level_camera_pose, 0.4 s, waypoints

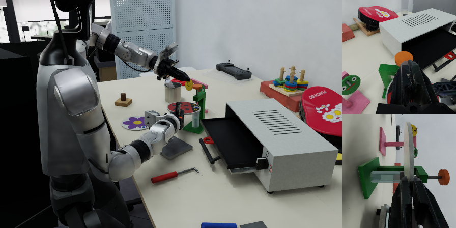R 34 428 934, 37 5 93, 2 -100 5, 4. L 52 331 989, 86 30 -41, -43 0 -90, 0. Camera 510, 0 42 91, 100 0 0
R509607484537505593502400505004 L513583497586530459457500410000

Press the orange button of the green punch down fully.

R509607484537505593502400505000 L520584495580547463458500409000
